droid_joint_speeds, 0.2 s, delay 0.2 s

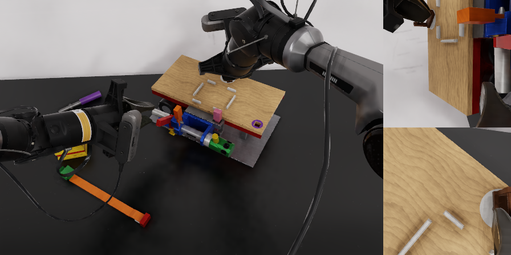R joints 30 129 -115 -12 50 27, 521 -52 110, 50 8 -86, 17 -98 1, 6. L joints -10 105 -49 67 -38 44, 414 118 111, 60 -65 -47, -41 25 -88, 23. Camera 14 19 567, 62 2 -78, -1 -100 -3

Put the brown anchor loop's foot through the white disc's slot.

[-0.16, -0.03, 0.07, 0.55, -0.08, -0.96, 1.00, 0.00, 0.00, 0.00, 0.00, 0.00, 0.00, 0.76]
